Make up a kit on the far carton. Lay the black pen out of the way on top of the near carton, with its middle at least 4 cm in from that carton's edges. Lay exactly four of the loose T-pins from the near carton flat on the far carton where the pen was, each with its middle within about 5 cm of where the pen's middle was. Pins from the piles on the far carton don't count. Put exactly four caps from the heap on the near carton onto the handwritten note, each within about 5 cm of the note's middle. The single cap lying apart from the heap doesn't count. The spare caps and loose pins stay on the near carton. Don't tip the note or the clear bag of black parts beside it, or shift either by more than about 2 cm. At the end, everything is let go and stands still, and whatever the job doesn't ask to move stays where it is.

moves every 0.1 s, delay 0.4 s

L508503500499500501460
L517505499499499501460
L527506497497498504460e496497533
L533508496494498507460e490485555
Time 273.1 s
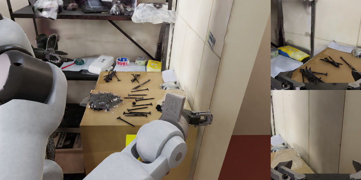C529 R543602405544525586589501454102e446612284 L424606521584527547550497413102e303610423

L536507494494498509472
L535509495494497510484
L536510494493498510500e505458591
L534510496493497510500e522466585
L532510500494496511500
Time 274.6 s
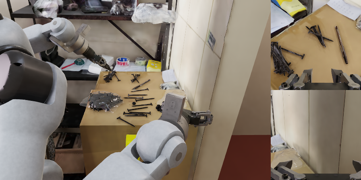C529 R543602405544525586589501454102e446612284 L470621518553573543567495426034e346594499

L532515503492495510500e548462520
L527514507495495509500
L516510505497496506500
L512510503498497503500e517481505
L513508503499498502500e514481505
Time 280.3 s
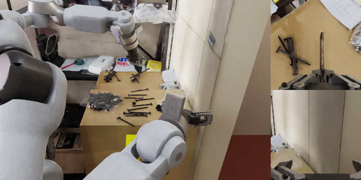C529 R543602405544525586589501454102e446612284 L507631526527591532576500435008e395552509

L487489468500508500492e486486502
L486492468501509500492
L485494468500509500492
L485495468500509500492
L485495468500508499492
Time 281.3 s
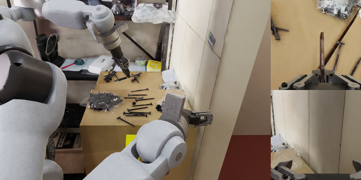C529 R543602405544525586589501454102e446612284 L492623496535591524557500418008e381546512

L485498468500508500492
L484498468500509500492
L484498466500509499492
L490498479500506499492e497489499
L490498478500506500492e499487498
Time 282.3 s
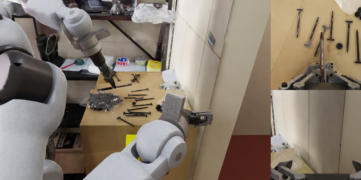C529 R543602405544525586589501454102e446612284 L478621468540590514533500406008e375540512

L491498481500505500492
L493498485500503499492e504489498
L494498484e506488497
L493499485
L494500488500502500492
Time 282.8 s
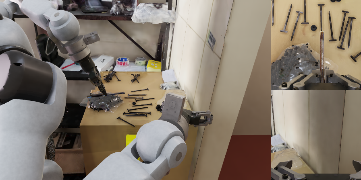C529 R543602405544525586589501454102e446612284 L470621452541591508520500402008e376538512

L495499490
L496499491
L497499492
L497499492e506491497
L497498492501501500492e506490497
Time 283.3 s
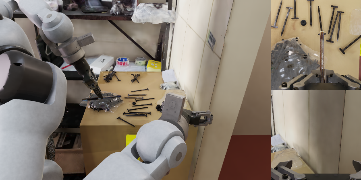C529 R543602405544525586589501454102e446612284 L467621446542590507518499402008e378535511

L497499494
L498500497
hold
hold
hold
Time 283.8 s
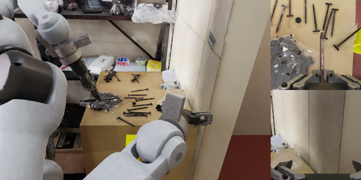C529 R543602405544525586589501454102e446612284 L465621443542590508517500401008e381533510

L500505498
L500511496
L498520493
L498523493
L498517494
L498513496
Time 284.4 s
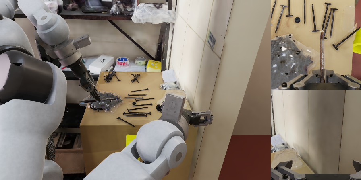C529 R543602405544525586589501454102e446612284 L466622442543590508517500402008e382534510

L500513497
L499513497
L499510498
L500509500
L500509499
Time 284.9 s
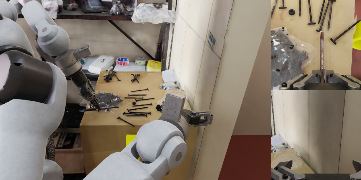C529 R543602405544525586589501454102e446612284 L465631440543590508517501401008e386539510

L501507499
L501507499
L501507500
L500505500499500500514
L501502500499500500514
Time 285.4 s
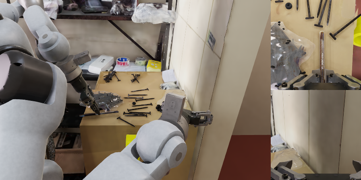C529 R543602405544525586589501454102e446612284 L465635439542590508517500401008e388541510

L500501501500500501512
hold
hold
hold
hold
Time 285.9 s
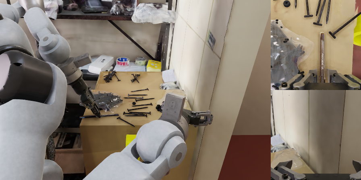C529 R543602405544525586589501454102e446612284 L465637439542590507517500401019e388542510

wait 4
L500492500
L501484501
L508477504500500499492
L512475507500500499492
L523480514500499499494
L530487518
L520494513
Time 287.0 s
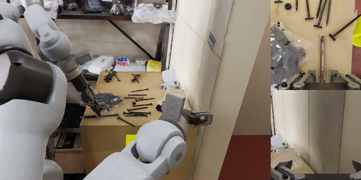C529 R543602405544525586589501454102e446612284 L466632439541591507516500401020e388540510

L521498512500498500500e506506500
L527500514500498500500e510508499
L529501517
L529502517500498500500
L529504517
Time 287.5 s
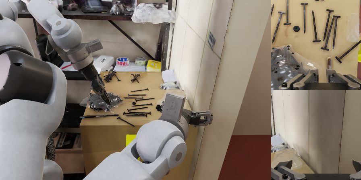C529 R543602405544525586589501454102e446612284 L475626445542590507517500401014e388536509

L527504516500498500500
L516504511
L512505508
L512507507
L512508507
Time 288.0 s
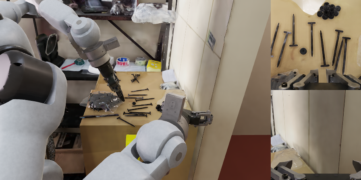C529 R543602405544525586589501454102e446612284 L491626453542590509520500402014e393539508

L509507506499499500500
L507505505e504492497
L506505505e505489496
L506503506
L506503505
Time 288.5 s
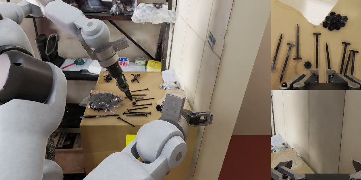C529 R543602405544525586589501454102e446612284 L497628457542590509520500402014e397539507

L506503504
L504504503
L501503502e503493497
L499502500e503492497
hold
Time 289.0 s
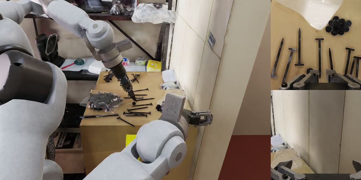C529 R543602405544525586589501454102e446612284 L500630458542590508521499402014e398537507

hold
hold
hold
L504504500
L509507501
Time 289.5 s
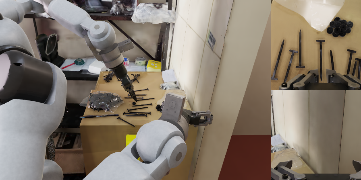C529 R543602405544525586589501454102e446612284 L501630459542590509521500402014e399536506

L514511504501499500500
L516513506e515500494
L513514504e513498494
L511513506
L507509504
L503507502
L502503501500500500486e503494498
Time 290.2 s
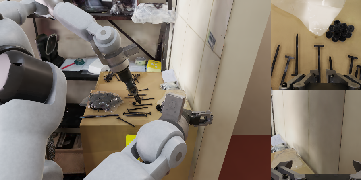C529 R543602405544525586589501454102e446612284 L506635459542590509521500402014e404537504

L501501501500500500486e502493498
L499501503500500500493
L499500502
L499500502
hold
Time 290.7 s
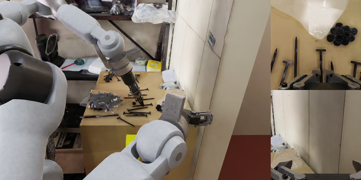C529 R543602405544525586589501454102e446612284 L509638460542590509521500402006e407537503

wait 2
L500495501
L500490501
L501478500
L501470499e496480497
L502479499e498485497
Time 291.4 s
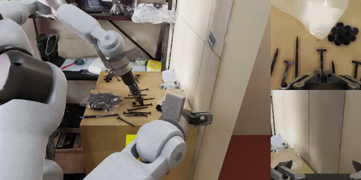C529 R543602405544525586589501454102e446612284 L508638461542590509521499402004e406536503

L501493499
L499501498
L500500498
hold
hold
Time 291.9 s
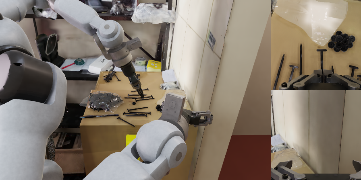C529 R543602405544525586589501454102e446612284 L509629461542590509522500402004e404530502

L501500507
L501500516
L503500529
L503501534e491494502
L503501537501500500497e491490501
L503498539
L503499538501500500497
L503499538
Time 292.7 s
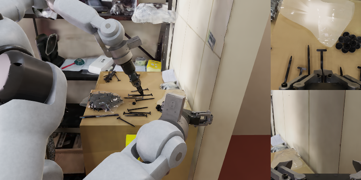C529 R543602405544525586589501454102e446612284 L509630469542590507520499402004e401530504

L503500538500500500497e496488498
L503501538500501500497e498485496
L504498541
L503499539
L503500539500500500497
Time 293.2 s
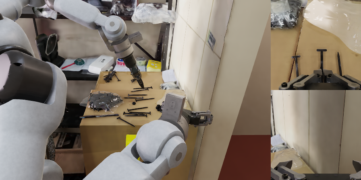C529 R543602405544525586589501454102e446612284 L510631486542591506518499402004e397528505

L502501538e505486493
L503498542502501500497
L504497542
L502498528
L503499527
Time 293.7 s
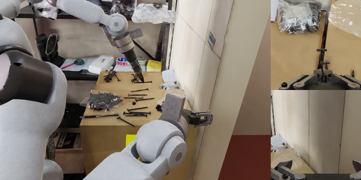C529 R543602405544525586589501454102e446612284 L511631501542591505516499401004e397525504

L504500532500501499497e512494493
L503502539501501499497e514495492
L502509538
L503516532501500500497
L501522527500501501497
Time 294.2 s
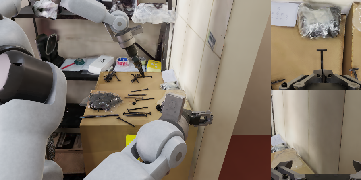C529 R543602405544525586589501454102e446612284 L512631517542591504513498401004e400523502

L502520518e516508495
L503517510e514503494
L501516505
L500513505
L500511503
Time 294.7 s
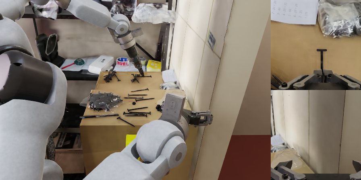C529 R543602405544525586589501454102e446612284 L513639531542590504512499401004e406527500

L501509502e508500496
L502507503e509499495
L501506503
L501504504
L500506501
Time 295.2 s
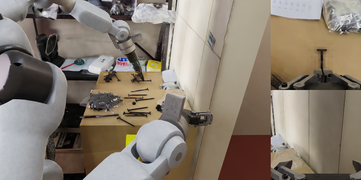C529 R543602405544525586589501454102e446612284 L513646532542591504512499401004e410529499

L501505502
L502503502501500499514
L502501501501500499511e504498497
L501500500500500500508e504497497
hold
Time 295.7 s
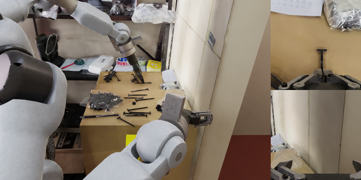C529 R543602405544525586589501454102e446612284 L513649532542591504512499401004e412530498

hold
hold
hold
hold
hold
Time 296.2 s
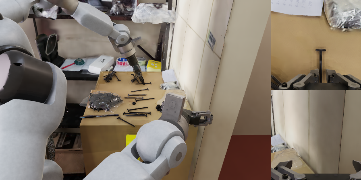C529 R543602405544525586589501454102e446612284 L513649532543590505512500401013e413529498

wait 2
L499492500
L499484500
L500473498
L499469497500499500500
L497469489500497500500
L495472482500496499500
L491482470499496500500
L488491464499496500500e489474492
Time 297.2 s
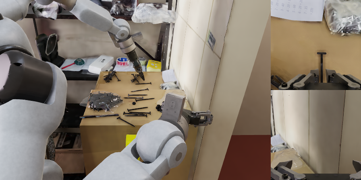C529 R543602405544525586589501454102e446612284 L513642533542591505512500401013e411525497

L491498473e497482492
L489502475499498501500
L488502470500496501500
L489501464499497501500
L488501462499497500500
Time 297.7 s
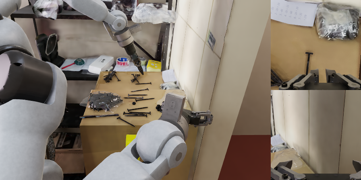C529 R543602405544525586589501454102e446612284 L510631523543590509520500402013e405513494

L488501464500496500500
L488501465499497500500
L493501477
L494501481499499500500e494501504
L495500483e493503505
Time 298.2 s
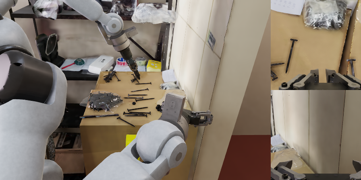C529 R543602405544525586589501454102e446612284 L504631508541590513528501404013e402506492

L495501481
L495502484499499500500
L496500488
L497499490e495504505
L498499491e494506507
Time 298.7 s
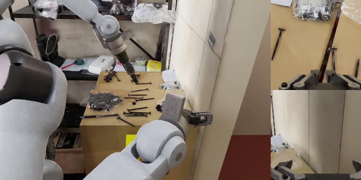C529 R543602405544525586589501454102e446612284 L502631499541590513530500405013e400504492

L497501490
L497502489500499501500
L497501492
L500500494e496504504
L500499498e495504505
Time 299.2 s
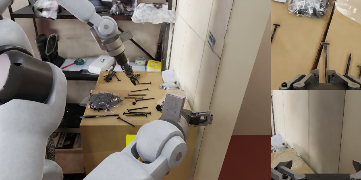C529 R543602405544525586589501454102e446612284 L500631495541590514532500405013e398505493

L499501498
L499500498
L499500498
hold
hold
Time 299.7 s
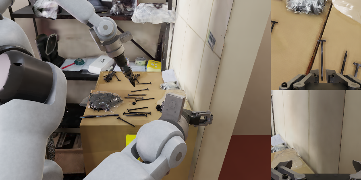C529 R543602405544525586589501454102e446612284 L499631493540590515533501406013e398506494

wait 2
L505503502
L510505503
L515510505
L517512506e511518506
L514514506e508520508
L511513505
